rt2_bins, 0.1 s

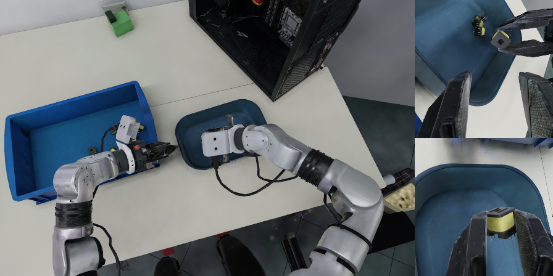R 363 -69 112, 42 63 -65, 88 -12 46, 15. L 356 20 135, 20 -89 -40, -55 -44 71, 33. Camera 118 -9 761, 35 -9 -93, -25 -97 0

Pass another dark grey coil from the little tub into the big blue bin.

0 127 133 130 130 124 134 255 129 124 128 125 128 127 152
